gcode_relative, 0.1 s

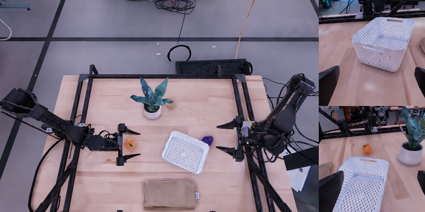R -55 -232 204, 15 95 -26, 99 -16 -3, 80. L -73 108 135, 7 -94 -33, -99 -4 -9, 80. Camera -257 4 932, 42 1 -91, 1 -100 -1

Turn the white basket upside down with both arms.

T1 G91 G1 X-7.9 Y-1.1 Z-19.8 A-4.0 B0.6 C0.4 S79.8
T2 G91 G1 X-9.6 Y-13.6 Z-8.5 A0.9 B1.0 C0.9 S79.8
